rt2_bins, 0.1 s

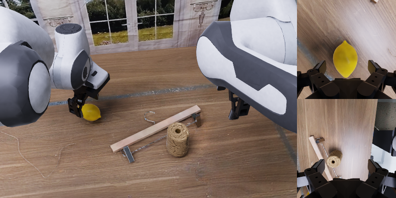R 334 -256 314, 2 -1 -100, -100 1 -2, 85. L 580 112 69, -1 0 -100, -79 61 1, 85. Camera -89 13 879, 63 -11 -77, -17 -99 0

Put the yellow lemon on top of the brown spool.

0 128 128 128 128 128 128 0 128 128 125 128 128 128 0
